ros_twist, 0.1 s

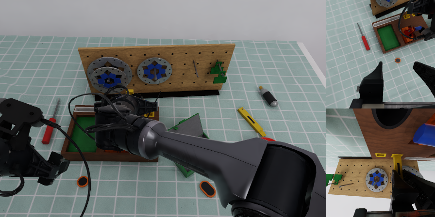R 424 104 91, 76 -3 -65, 0 100 -5, 17. L 246 255 125, 45 -17 -88, -35 -93 0, 81. Camera 34 32 551, 63 -2 -78, 0 -100 3

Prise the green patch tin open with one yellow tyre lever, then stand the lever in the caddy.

right_twist: {linear: {x: -0.008, y: -0.004, z: -0.013}, angular: {x: 0.05, y: -0.12, z: 0.00}}
right_gripper: {position: 0.000}
left_twist: {linear: {x: 0.000, y: 0.000, z: 0.000}, angular: {x: 0.00, y: 0.00, z: 0.00}}
left_gripper: {position: 0.081}
